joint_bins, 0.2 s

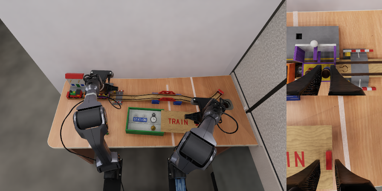R joints -36 78 -43 7 52 -35, 203 -276 89, 17 -1 -99, -8 -100 0, 22. L joints 13 102 -66 -8 39 21, 397 217 82, 38 -2 -93, -6 -100 0, 13. Camera -130 13 921, 50 -1 -86, -2 -100 0

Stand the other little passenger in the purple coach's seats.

128 128 128 128 128 128 55 128 128 128 128 128 128 25
